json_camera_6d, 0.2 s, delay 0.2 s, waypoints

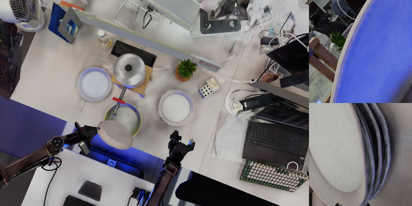R 111 162 1389, 9 -64 76, -10 76 65, 14. L -277 132 1268, 94 -33 3, 23 72 65, 3. Camera 1514, 0 -7 -100
{"right": {"position": [0.111, 0.162, 1.389], "rotation": [0.991, 0.135, 0.002, -0.104, 0.756, 0.646], "gripper": 0.014}, "left": {"position": [-0.277, 0.132, 1.268], "rotation": [0.237, 0.607, -0.758, 0.229, 0.724, 0.651], "gripper": 0.003}}

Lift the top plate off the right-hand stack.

{"right": {"position": [0.110, 0.162, 1.389], "rotation": [0.992, 0.128, 0.003, -0.100, 0.754, 0.649], "gripper": 0.013}, "left": {"position": [-0.274, 0.100, 1.274], "rotation": [0.404, 0.909, -0.097, 0.154, 0.037, 0.987], "gripper": 0.000}}
